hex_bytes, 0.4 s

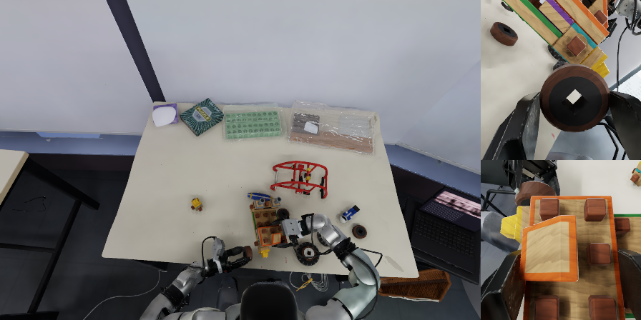R 110 894 184, -86 50 -13, -16 -2 99, 63. L 14 925 128, 94 7 32, 28 -67 -69, 51. Camera 1021, 0 88 48, 100 0 0

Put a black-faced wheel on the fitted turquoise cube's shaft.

7FA8007FF7FB7FE8086268028067FE80080080086F
